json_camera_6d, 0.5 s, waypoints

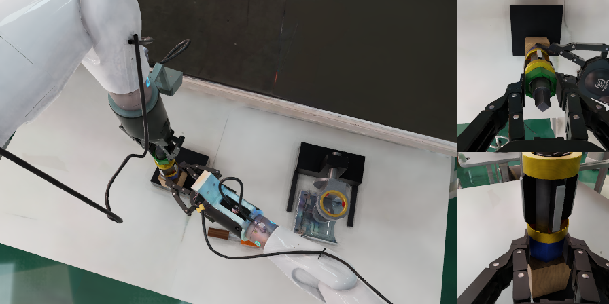R -134 44 849, -77 -44 45, 60 -75 28, 35. L -134 1 743, 0 35 94, 94 32 -12, 35. Camera 931, 0 -35 -94
{"right": {"position": [-0.134, 0.044, 0.849], "rotation": [-0.216, -0.485, -0.847, 0.595, -0.753, 0.279], "gripper": 0.035}, "left": {"position": [-0.134, 0.001, 0.743], "rotation": [0.339, -0.882, 0.326, 0.941, 0.317, -0.122], "gripper": 0.035}}

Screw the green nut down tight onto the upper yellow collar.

{"right": {"position": [-0.134, 0.044, 0.849], "rotation": [-0.215, -0.485, -0.848, 0.597, -0.752, 0.279], "gripper": 0.000}, "left": {"position": [-0.135, 0.003, 0.744], "rotation": [0.985, -0.161, 0.059, 0.171, 0.921, -0.349], "gripper": 0.000}}
